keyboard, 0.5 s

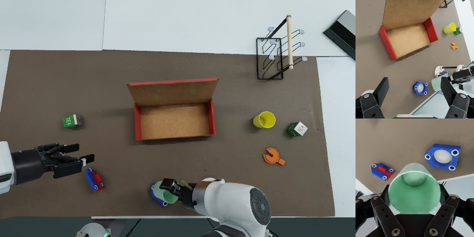R -14 674 -166, -58 81 -10, 68 42 -60, 77. L -252 532 -21, 62 76 20, 78 -54 -33, 86. Camera 882, 2 99 15, 100 -2 0

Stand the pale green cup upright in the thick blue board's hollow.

R> a24 f47 s33 i2 q1 l14 x40 L> a50 s4 k5 q4 j12 x1
